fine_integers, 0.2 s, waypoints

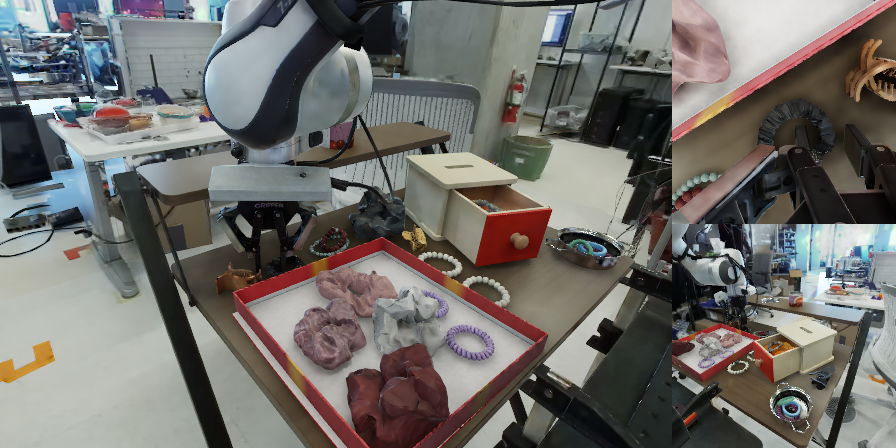R 718 198 12, 0 0 -100, 49 87 0, 32. Camera 278 428 336, 69 -55 -46, -61 -79 4
71837,19826,1222,7976,30343,-1,3240

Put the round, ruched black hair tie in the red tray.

71836,19826,1222,7974,30343,-2,11
